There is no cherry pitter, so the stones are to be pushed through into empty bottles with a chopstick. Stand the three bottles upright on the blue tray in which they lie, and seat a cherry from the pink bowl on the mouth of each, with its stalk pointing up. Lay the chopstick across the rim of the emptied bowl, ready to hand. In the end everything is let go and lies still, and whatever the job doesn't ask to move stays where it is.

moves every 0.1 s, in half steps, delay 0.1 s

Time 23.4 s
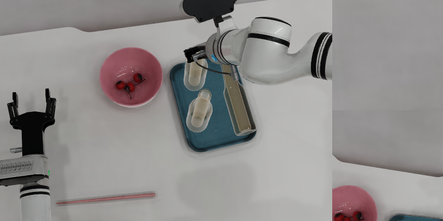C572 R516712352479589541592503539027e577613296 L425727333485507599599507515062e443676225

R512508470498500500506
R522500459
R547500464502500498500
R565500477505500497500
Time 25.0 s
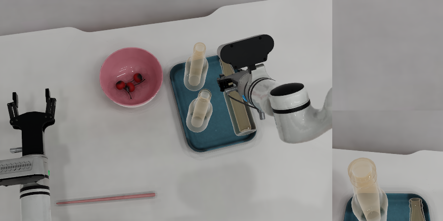C572 R537732346488584552596496529035e588628294 L425727333485507599599507515062e443676225

R504522503506506499500
R504512503
R504510503504502501500
R503512507504504501500
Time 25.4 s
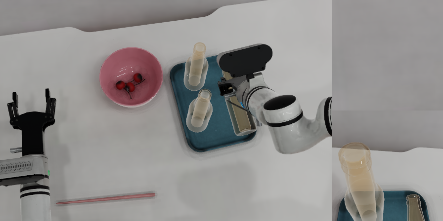C572 R538736346490583556596494526035e586633293 L425727333485507599599507515062e443676225

R502514502504504499500
R502512502
R504512503
R506514503502502500500
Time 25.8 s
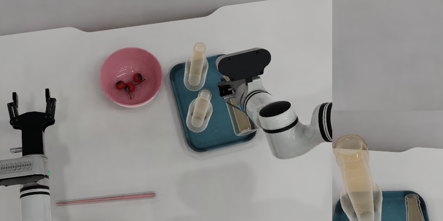C572 R538739347492581557597493524035e586637292 L425727333485507599599507515062e443676225

R502510502
R500504500
hold
hold
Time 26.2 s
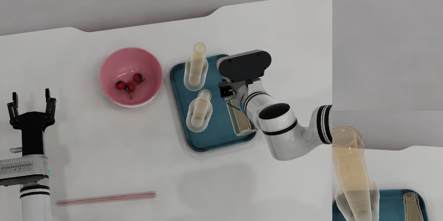C572 R539741347492581558597493523035e585638291 L425727333485507599599507515062e443676225

hold
R497508516504500503500
R494516531
R494522535504498501500
R492520535
R493520529504498501500
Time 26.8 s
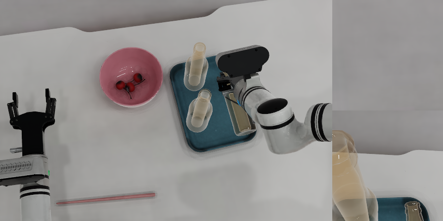C572 R538744353491580560597493524035e583641290 L425727333485507599599507515062e443676225

R495518526506498501500
R494518519
R497516518504498501500
R497516518
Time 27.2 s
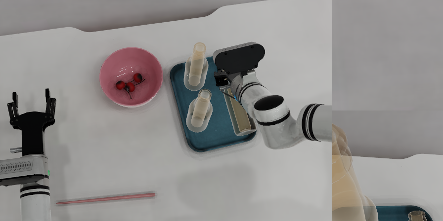C572 R537748357490578562597493525035e580645289 L425727333485507599599507515062e443676225

R497518516504498503500
R496510509
R499510508
R496510509
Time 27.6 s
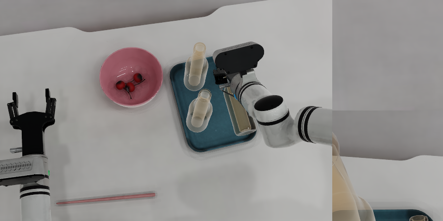C572 R537751360488576564596493526035e578649287 L425727333485507599599507515062e443676225

R496510509
R496510509
R496510511
R496510511
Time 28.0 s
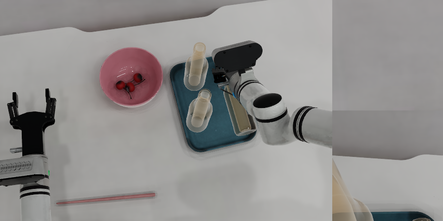C572 R536753362488576563596494526035e576650286 L425727333485507599599507515062e443676225

R499504508
R499500504
hold
hold
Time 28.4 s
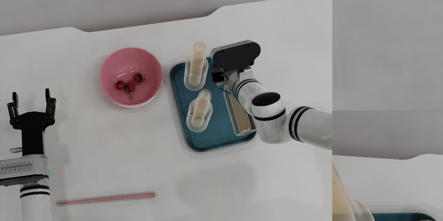C572 R536754363488576563596494526035e574651285 L425727333485507599599507515062e443676225

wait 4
R502500502500500500495
R502500502500500500495
R500500500500500500492
R498500498500500500492
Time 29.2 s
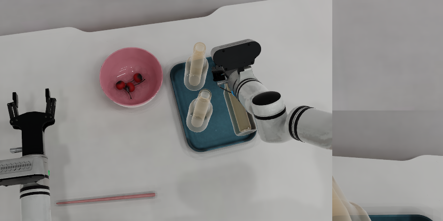C572 R536754363488576564596493526030e574651285 L425727333485507599599507515062e443676225

R498500498500500500492
R498500500500500500492
R498500500500500500495
R498500500500500500495
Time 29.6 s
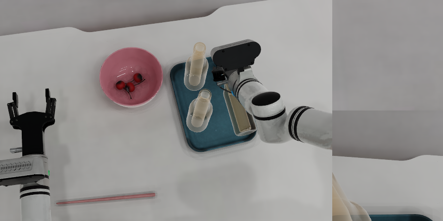C572 R536754363489576564596493526026e574651286 L425727333485507599599507515062e443676225

R498488500498502500506
R498474502494502501500
R499454506492504501500
R505444507492508501500
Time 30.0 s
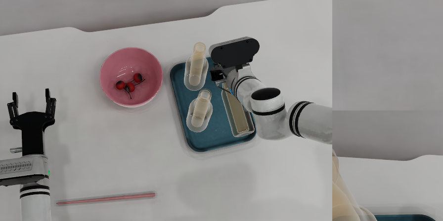C572 R535749363489579561597495524027e575646288 L425727333485507599599507515062e443676225

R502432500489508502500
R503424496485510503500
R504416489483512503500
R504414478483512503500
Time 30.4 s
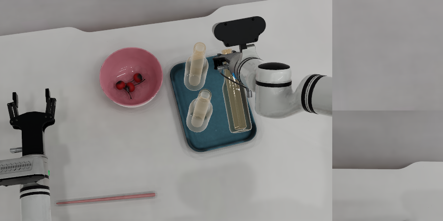C572 R536737361491584554598498520027e578634293 L425727333485507599599507515062e443676225

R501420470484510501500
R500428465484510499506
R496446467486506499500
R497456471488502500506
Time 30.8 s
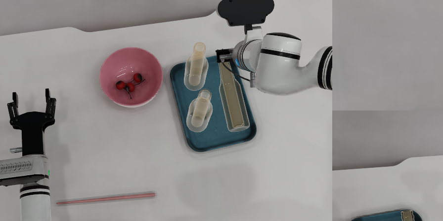C572 R535721354494590543599500513021e581621295 L425727333485507599599507515062e443676225

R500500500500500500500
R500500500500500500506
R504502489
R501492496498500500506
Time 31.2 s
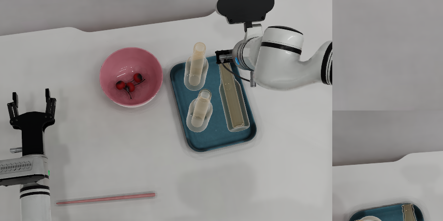C572 R535720353495591541599500513018e581619295 L425727333485507599599507515062e443676225

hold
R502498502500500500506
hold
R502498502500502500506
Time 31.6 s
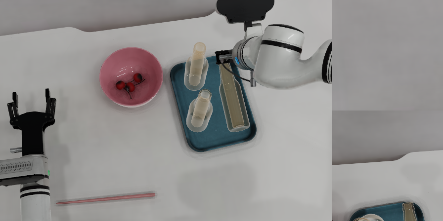C572 R535720352494591541599500513014e581618295 L425727333485507599599507515062e443676225

hold
R502500500500500500506
hold
R500500500500500500506
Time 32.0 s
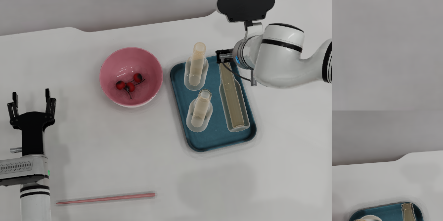C572 R535720353495591541599500513010e581618295 L425727333485507599599507515062e443676225

hold
R500500500500500500506
hold
R500500500500500500506
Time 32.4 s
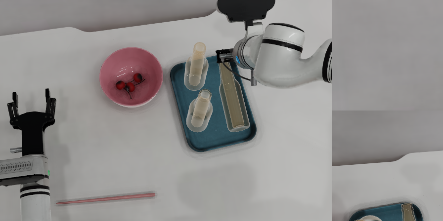C572 R535720353495591541599500513006e581618295 L425727333485507599599507515062e443676225

hold
R500500500500500500506
hold
R500500500500500500506
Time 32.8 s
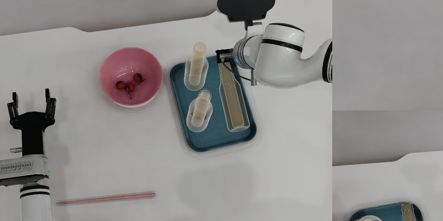C572 R535720353495591541599500513002e581618295 L425727333485507599599507515062e443676225

hold
R500500500500500500506
hold
hold
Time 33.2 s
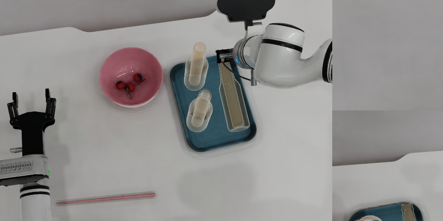C572 R535720353495591541599500513000e581619295 L425727333485507599599507515062e443676225

R502524502502500500535
R503546505506498503535
R506566503508496503526
R505570505509496504508
R503568505509496506500
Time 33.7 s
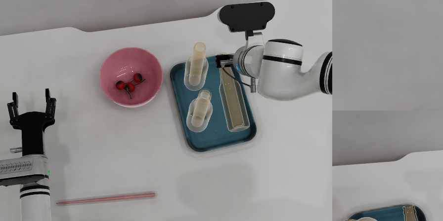C572 R536729354492589545599502514034e582625295 L425727333485507599599507515062e443676225

R503560505509496504500
R503550505509496504500
R499544504511496506500
R503538507511496504500
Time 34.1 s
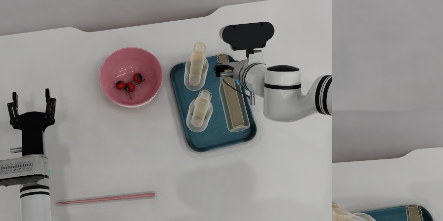C572 R536740356487585551599505516035e583635293 L425727333485507599599507515062e443676225

R501536506509494504500
R497528508508496503500
R499526508506500503500
R494522509
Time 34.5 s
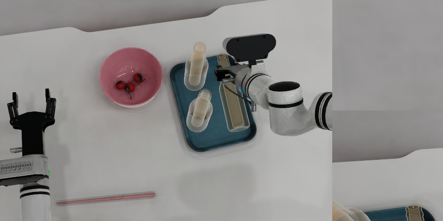C572 R536747358484581557598507519035e584643290 L425727333485507599599507515062e443676225

R496522509
R496520509
R496516509
R495512507
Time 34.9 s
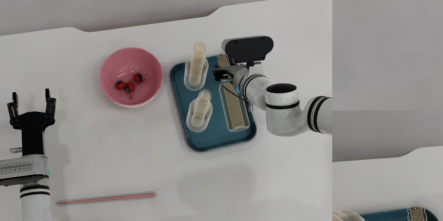C572 R536750359484580557598507518035e581646288 L425727333485507599599507515062e443676225

R495512507
R495512507
R496512509
R497508508
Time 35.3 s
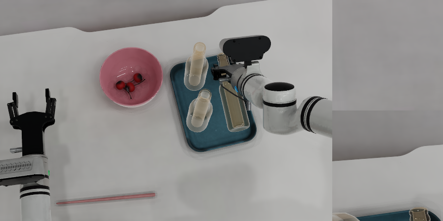C572 R535753361484580557598507518035e578648287 L425727333485507599599507515062e443676225

R496504501
hold
hold
hold
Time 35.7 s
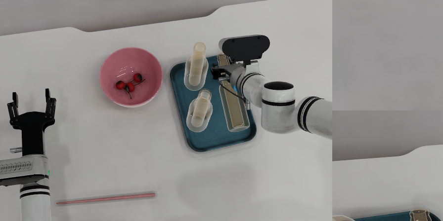C572 R535754362484580557598507518035e577649287 L425727333485507599599507515062e443676225

R498500500500498500494
R498500500500498500494
R500498500500500500488
R502498502500500500488
R502498502500500500488
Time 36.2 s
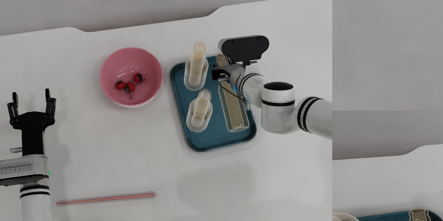C572 R535754361483581557598507519029e577649287 L425727333485507599599507515062e443676225

R502498502500500500494
R502498502500500500494
R501500494500500500494
R500500488500500500504
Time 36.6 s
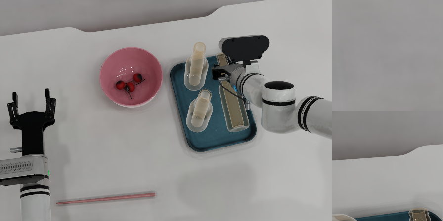C572 R535753361483581557598507519028e577649287 L425727333485507599599507515062e443676225

R503502484
R504502489
R504502489
R502500486
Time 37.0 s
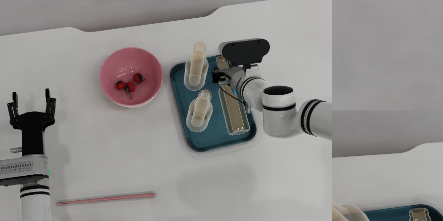C572 R535753359483580557598507519029e579649287 L425727333485507599599507515062e443676225

R502502488
R503502496
hold
hold
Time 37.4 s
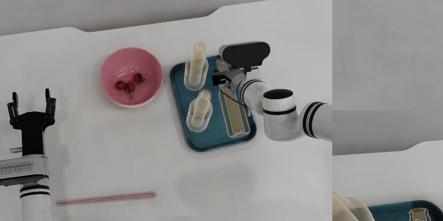C572 R535753358483580557598507519029e580649287 L425727333485507599599507515062e443676225

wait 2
R502500498500500500514
R502500498500500500506
R497502506
R496502511
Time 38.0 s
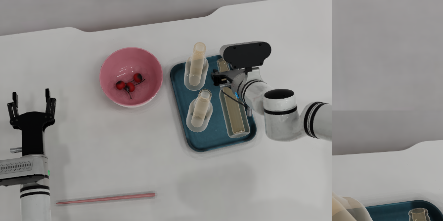C572 R536753358483581557598507519036e580649287 L425727333485507599599507515062e443676225

R494502513
R492502509
R492502509
R492502511
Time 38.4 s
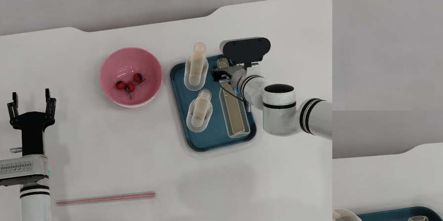C572 R535754361483581557598507519035e577649287 L425727333485507599599507515062e443676225

R494502511
R495502505
R494500499
R494500497
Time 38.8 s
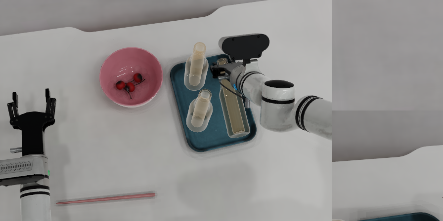C572 R535754362483580557598507518035e575649287 L425727333485507599599507515062e443676225

R494500497
R496500497
R496500497
hold
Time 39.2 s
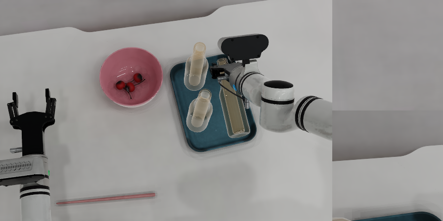C572 R534754362483581557598507519035e575649287 L425727333485507599599507515062e443676225

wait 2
R500500500500500500495
R500500500500500500495
R500500500500500500492
R500500500500500500492
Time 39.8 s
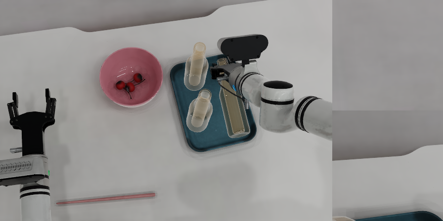C572 R534754362483581557598507519029e575649287 L425727333485507599599507515062e443676225

R500500500500500500492
R500500500500500500492
R500500500500500500495
R500500500500500500495
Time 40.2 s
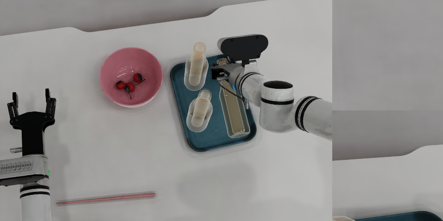C572 R534754362483581557598507519026e575649287 L425727333485507599599507515062e443676225

R500488502500500498506
R500474502
R501456506498504498500
R505446507499506496500
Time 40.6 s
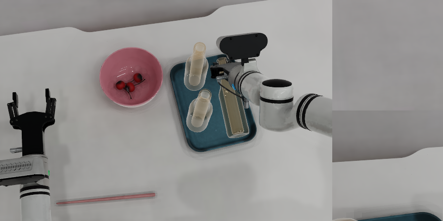C572 R534751362484581556598506518026e576646288 L425727333485507599599507515062e443676225

R506432503499508496500
R509426496497508493500
R512418488497510493500
R512416480497512495500
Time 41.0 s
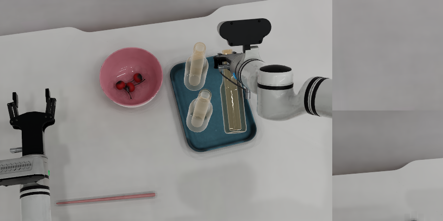C572 R536737361491583556599502512027e579635293 L425727333485507599599507515062e443676225

R509422473496512497500
R506428469496510497500
R502444468496506497500
R499456471
